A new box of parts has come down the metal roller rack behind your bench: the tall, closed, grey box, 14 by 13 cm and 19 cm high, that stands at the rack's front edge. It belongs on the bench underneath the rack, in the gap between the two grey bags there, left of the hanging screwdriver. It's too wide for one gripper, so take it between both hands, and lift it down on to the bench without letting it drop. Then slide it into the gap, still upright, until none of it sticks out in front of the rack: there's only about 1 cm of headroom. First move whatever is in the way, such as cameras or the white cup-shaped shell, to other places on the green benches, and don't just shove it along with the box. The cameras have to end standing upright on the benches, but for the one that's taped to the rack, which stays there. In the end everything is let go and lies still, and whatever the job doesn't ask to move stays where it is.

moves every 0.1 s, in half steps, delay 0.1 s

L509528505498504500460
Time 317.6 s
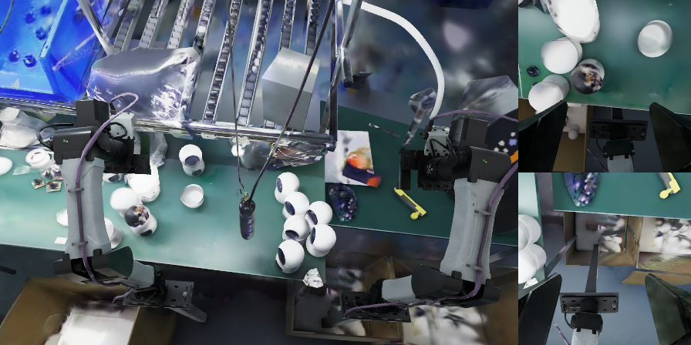C558 R612672347504587549600498496087 L414670358500588547600501497087

L519556509494506501460
L527570512494510501472
L530562516500510502500
L529554520506510503500
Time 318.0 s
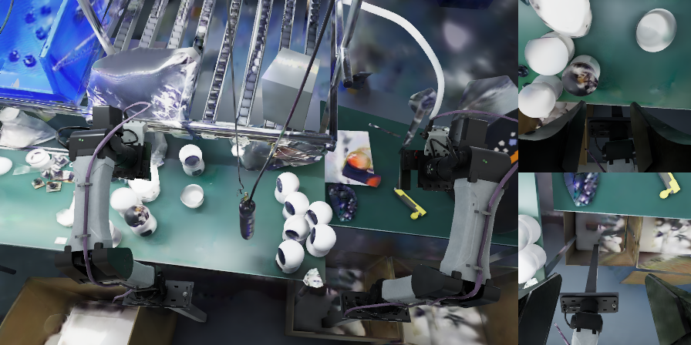C558 R612672347504587549600498496087 L417681359503592538600500493045

L527550520508508501500
L529554520508508501500
L529558522506508501500
L529554522506508501500
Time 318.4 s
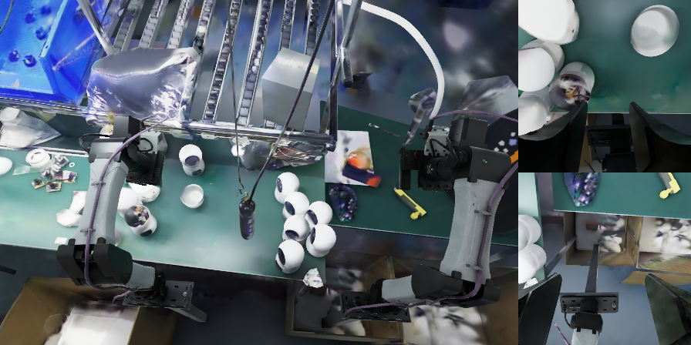C558 R612672347504587549600498496087 L422696361505594534599500486044

L529554524506508501500
L527558526504506501500
L527558524502506500500
L519542521
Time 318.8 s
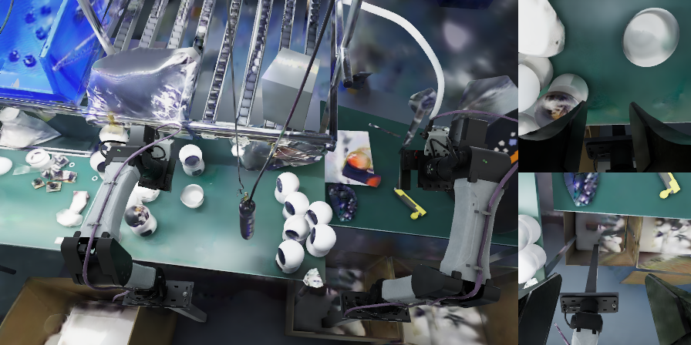C558 R612672347504587549600498496087 L426704362506594534598501481044

L518540519500504500500
L516536516
L516538512498504502500
L515536510
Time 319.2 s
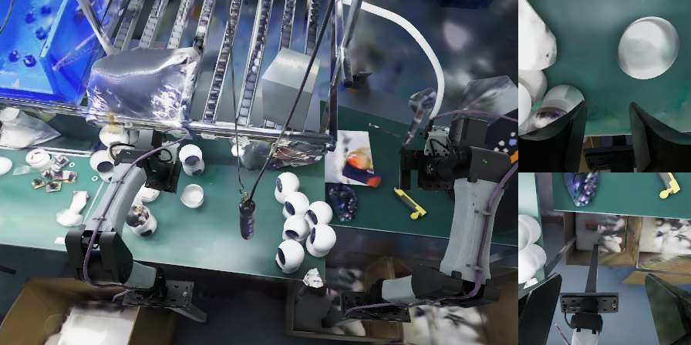C558 R612672347504587549600498496087 L428710365507594533598501478044

L513530508
L511526506498500500500
L509522505496500499500
L509524505
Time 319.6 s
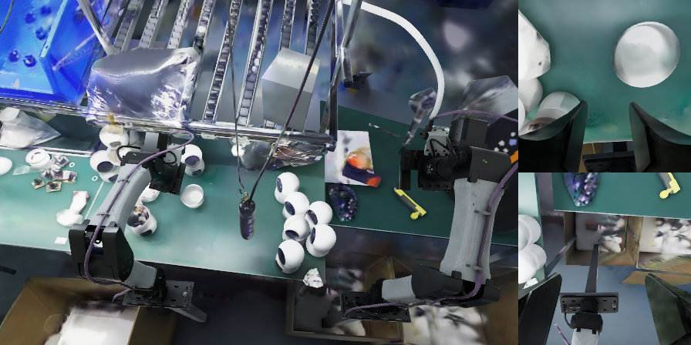C558 R612672347504587549600498496087 L429715366507594533597501477044

L512524504496502499500
L512522500
L508516499
L506512499
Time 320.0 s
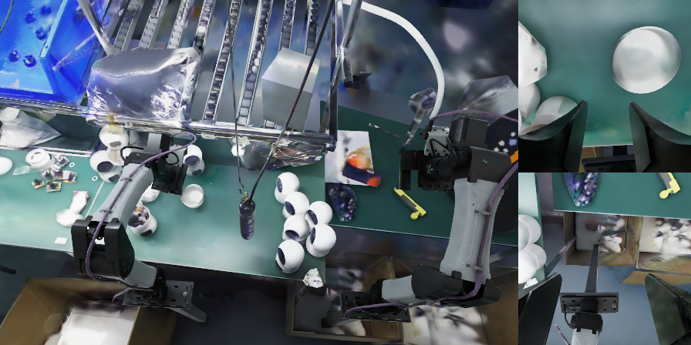C558 R612672347504587549600498496087 L430717366507594532597501476044

L506508499
L505508497
L505510497
L505508497
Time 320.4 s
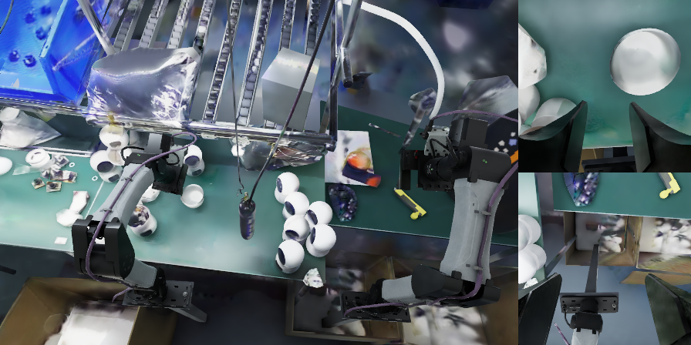C558 R612672347504587549600498496087 L430717367507594533597501476044

L505506497
hold
hold
hold
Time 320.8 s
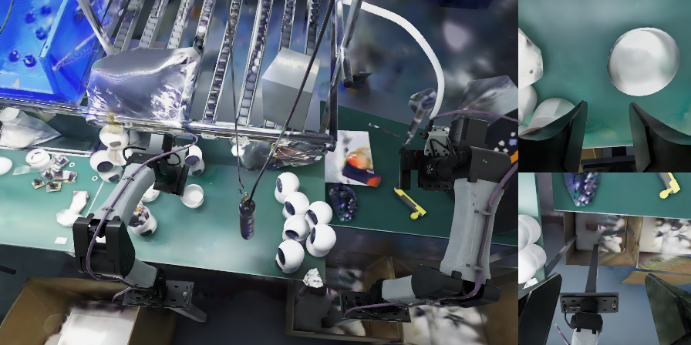C558 R612672347504587549600498496087 L431718366507595531597501476044

hold
L502518502
L505536507
L506554515
L507556523
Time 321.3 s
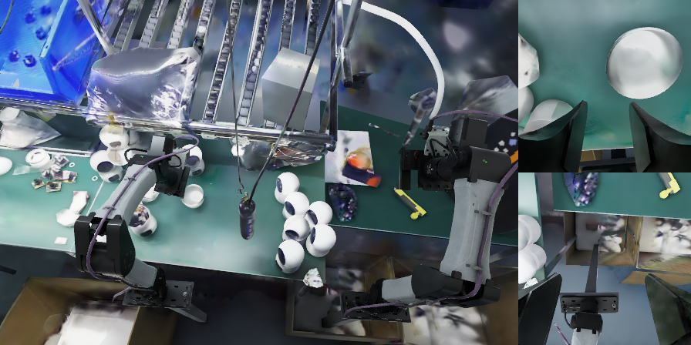C558 R612672347504587549600498496087 L431722366507595530597500476044

L504544527
L504532529506500501500
L504524527508500501500
L503522523
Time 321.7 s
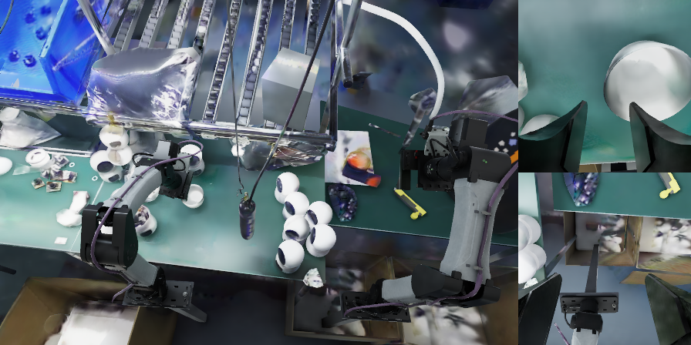C558 R612672347504587549600498496087 L432730368507595529597500476044

L502520516
L500512514
L500510514
L500512512
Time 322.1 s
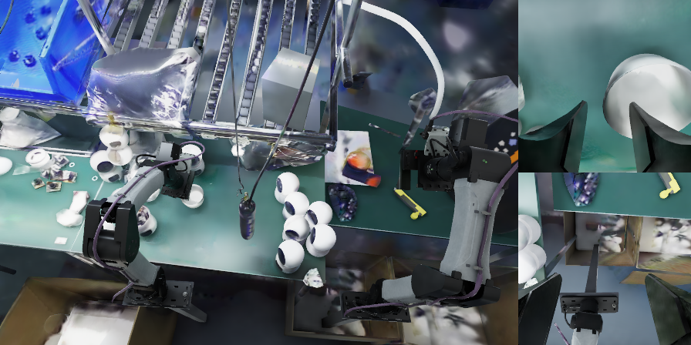C558 R612672347504587549600498496087 L433733370507595530597500476044

L501516510
L501518508
L499512508
L499504508
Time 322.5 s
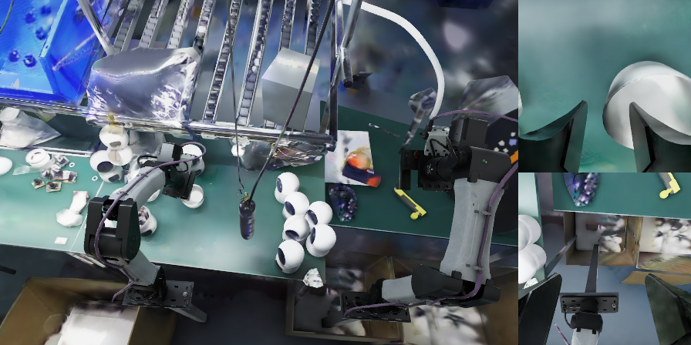C558 R612672347504587549600498496087 L433736371507595530597500476044

L499500506
L499500504
L497500504
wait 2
L500500502500500500460
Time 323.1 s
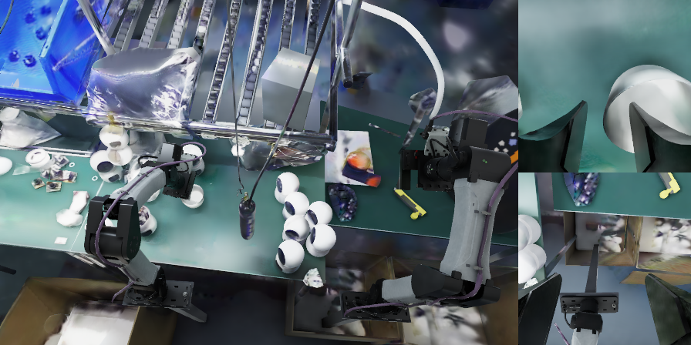C558 R612672347504587549600498496087 L433736371507595531597501476044

L500500502500500500460
L500500502500500500475
L491504493495500503494
L491504493495500503495
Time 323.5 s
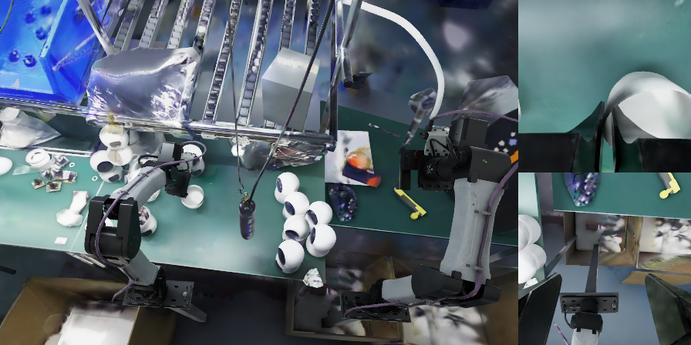C558 R612672347504587549600498496087 L434735372508594533597499476007

L493504493495500503495
L493476489
L496448485
L507438463
L518430444
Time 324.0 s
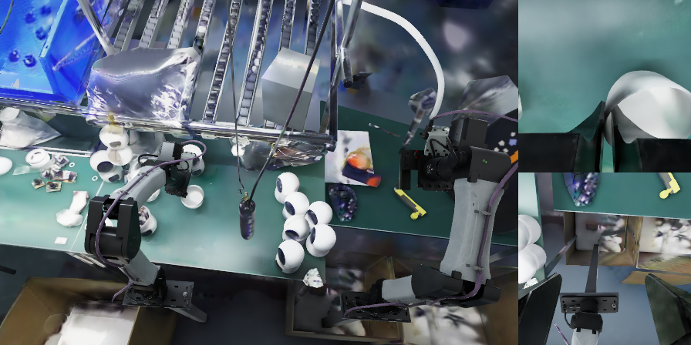C558 R612672347504587549600498496087 L434734372507595531597500477006

L531440422
L537454408
L532476404498494498496
L532486404496492499496
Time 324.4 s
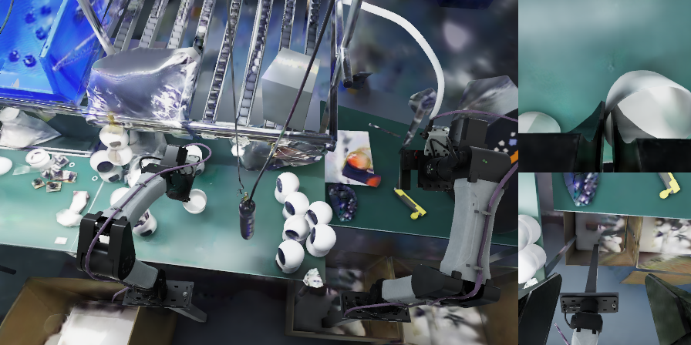C558 R612672347504587549600498496087 L440727360507595532596501474006

L529486407498490500496
L530484413500490498496
L528482413500490498496
L529486411500490498496
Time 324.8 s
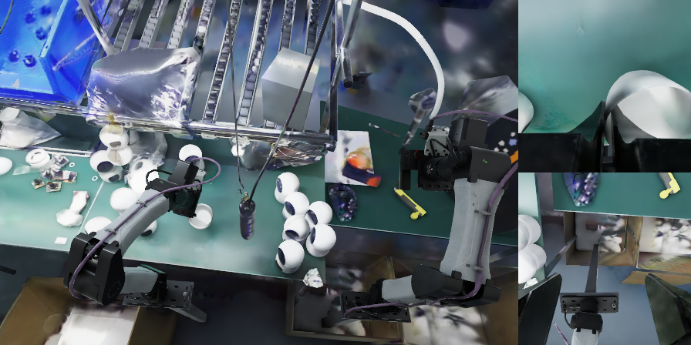C558 R612672347504587549600498496087 L445727349507595531597502474006

L526488413498490500496
L522496416498488500496
L517500426498486500496
L509502439498486500496
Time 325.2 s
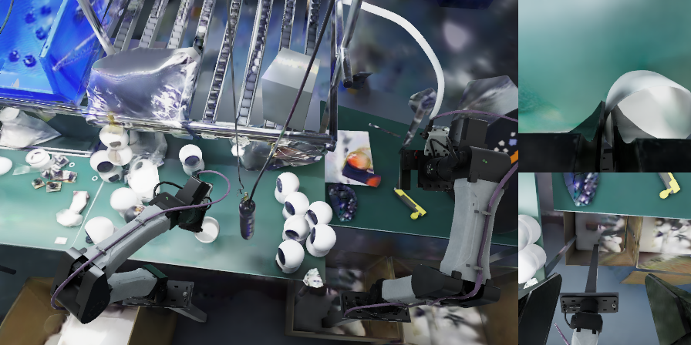C558 R612672347504587549600498496087 L452727337507595532596501474006

L500510460500488500496
L495518475500488500496
L492522483500490500496
L499510492505494497496
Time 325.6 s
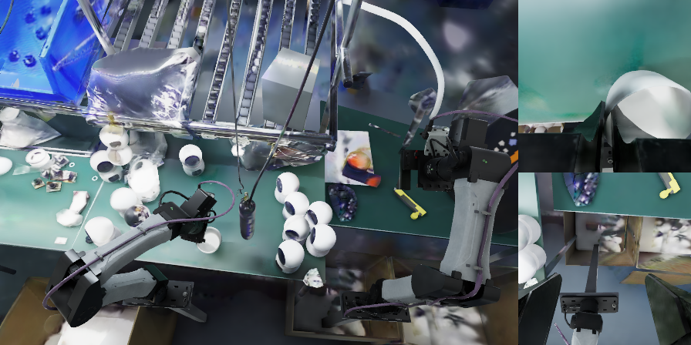C558 R612672347504587549600498496087 L452732329504596529597503477006

L506504503507496495496
L507504505507498493496
L507506507507498493496
L505506505507498495496
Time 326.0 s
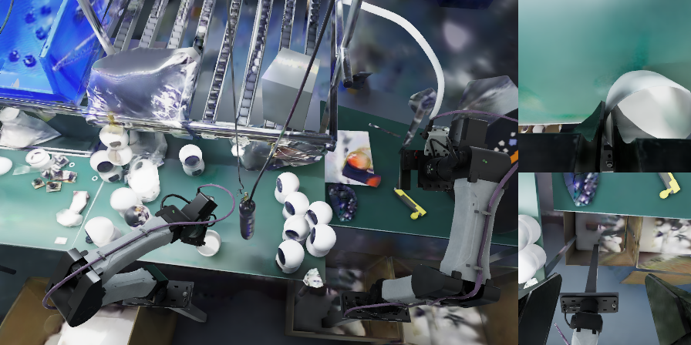C558 R612672347504587549600498496087 L452734329504596529598503478006

L505506507507498495496
L505512507507498495496
L505512505505498495496
L505512505505498495496
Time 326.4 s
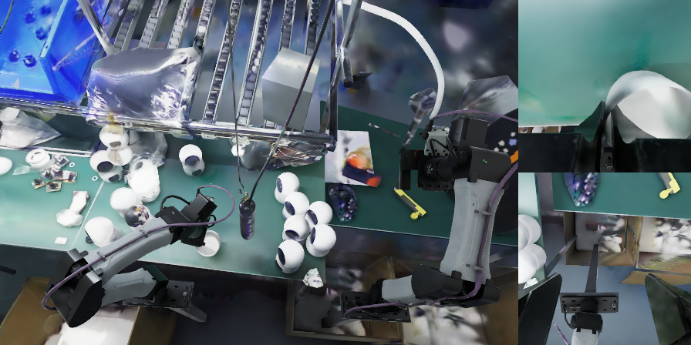C558 R612672347504587549600498496087 L452734329504595530598503478006

L505512505505498495496
L505512505505498495496
L507512505
L507510505
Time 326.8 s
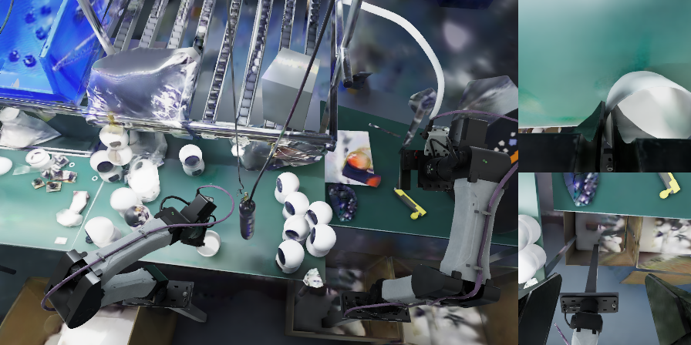C558 R612672347504587549600498496087 L452734329504595530598503478006

L507510505
L507510505
L507510505
L507510505
L507510505
L507512505
L507512505
L507510505
L507510505503498496539
L507510505503498496539
L506508503503498496528
L506496503
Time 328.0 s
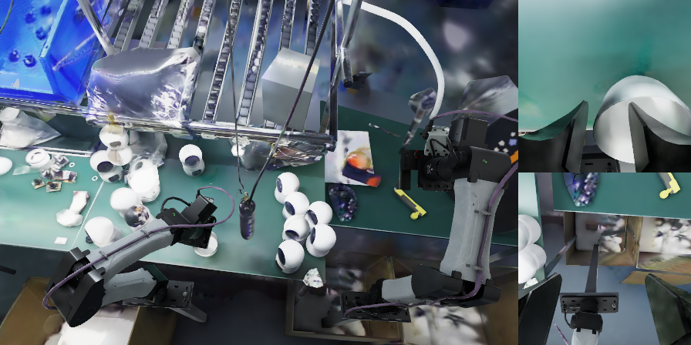C558 R612672347504587549600498496087 L452737329504595531598503479043

L506492503
L502492500
L500494500
L499450496507500497500
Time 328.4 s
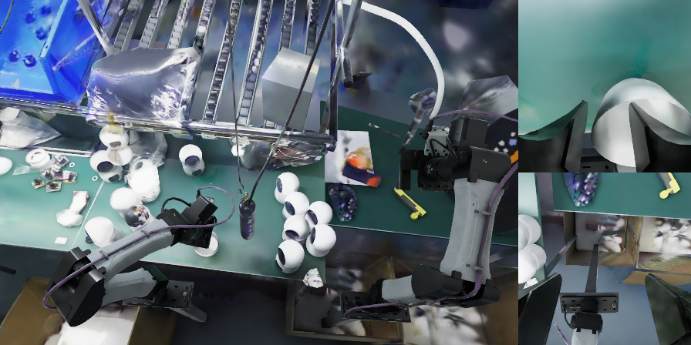C558 R612672347504587549600498496087 L452737329505595531598502480043

L499410492513500496500
L496384501521498497500
L484384510524496499500
L467426534526494504500
